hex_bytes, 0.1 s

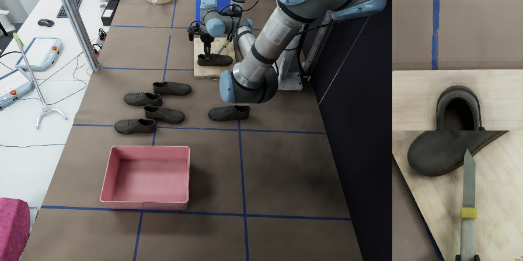R 192 978 1337, -13 97 -22, -87 0 50, 18. L 54 969 1170, 0 100 0, 0 0 100, 45. Camera 1031, 0 82 57, 100 1 0

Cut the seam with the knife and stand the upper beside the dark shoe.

7DD7C77F9800800800FEF800800800800800800F20
